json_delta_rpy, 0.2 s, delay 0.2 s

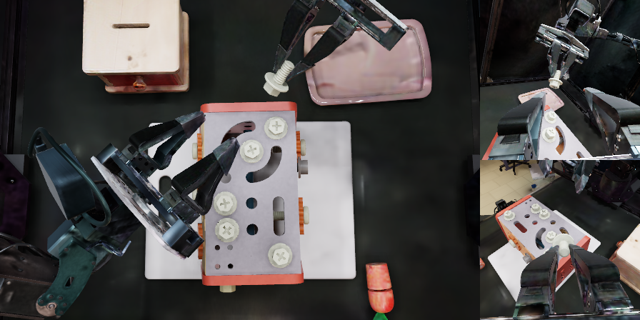R 158 -45 264, -67 58 -46, 65 76 0, 12. L 77 38 293, 73 -68 0, -59 -64 49, 48. Camera 1 4 698, 12 1 -99, 0 -100 -1

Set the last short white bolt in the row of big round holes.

{"right": {"position": {"x": -5.8, "y": 3.4, "z": 8.2}, "rotation": {"roll": 2.2, "pitch": 3.6, "yaw": -0.3}, "grip": 0.00}, "left": {"position": {"x": 2.5, "y": -7.2, "z": -0.2}, "rotation": {"roll": -0.2, "pitch": -0.3, "yaw": -1.0}, "grip": 0.78}}
